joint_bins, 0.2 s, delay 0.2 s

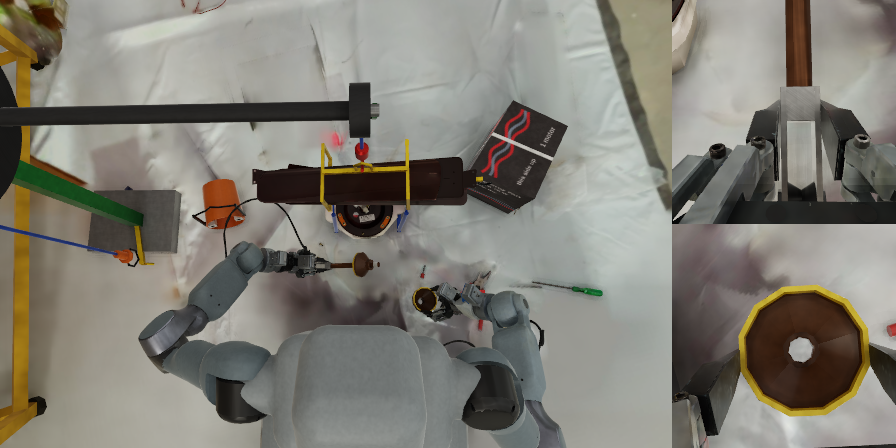R joints -97 63 35 97 -12 -9 -66, 166 -195 103, 9 63 -77, 86 -44 -26, 80. L joints 52 -44 25 -72 -9 -18 45, 278 121 65, -1 -76 -65, -100 1 0, 23. Camera 127 -7 1591, 19 7 -98, 1 -100 -6

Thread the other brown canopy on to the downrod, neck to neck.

136 130 128 115 149 117 123 96 128 128 128 128 128 128 128 0
